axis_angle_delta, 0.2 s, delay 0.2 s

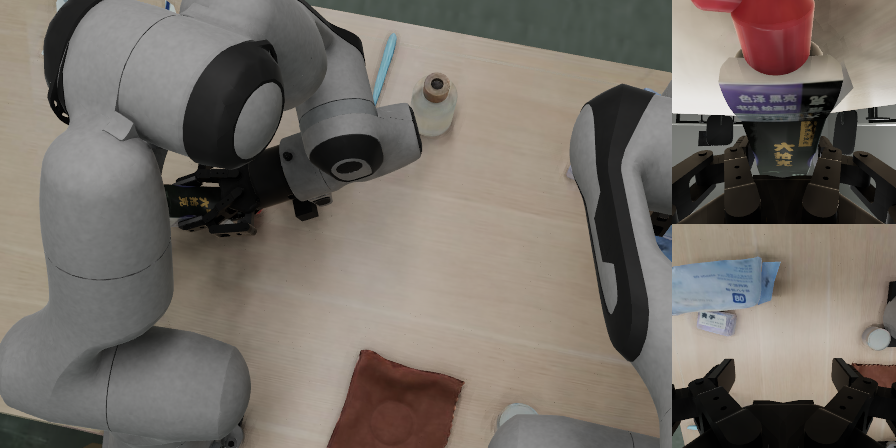R 334 -251 314, -1 0 -100, -100 3 1, 85. L 283 299 73, -38 86 -34, -92 -40 0, 47. Camera -133 1 1334, 32 7 -94, 22 -98 0

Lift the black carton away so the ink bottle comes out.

left position: -2.5 5.9 -1.7; rotation: -0.92 -0.40 -0.01 16.4; gripper: 0.8
